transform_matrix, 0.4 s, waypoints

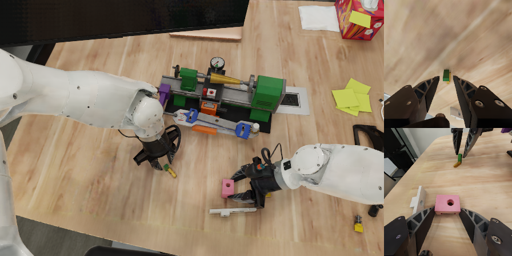R 308 -112 17, -12 70 -70, 99 4 -13, 47. L 348 100 40, -19 -20 -96, 73 -68 0, 31. Camera 81 -15 802, 47 6 -88, 13 -99 0
right matrix: 0.062 0.991 -0.121 0.308 0.709 0.042 0.704 -0.112 0.702 -0.129 -0.700 0.017; gripper: 0.047
left matrix: 0.657 0.730 -0.187 0.348 0.703 -0.683 -0.197 0.100 -0.271 -0.002 -0.962 0.040; gripper: 0.031

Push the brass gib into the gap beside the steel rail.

right matrix: 0.062 0.991 -0.120 0.307 0.709 0.041 0.704 -0.112 0.702 -0.129 -0.700 0.017; gripper: 0.001
left matrix: 0.657 0.730 -0.187 0.347 0.703 -0.683 -0.197 0.100 -0.271 -0.002 -0.962 0.032; gripper: 0.000
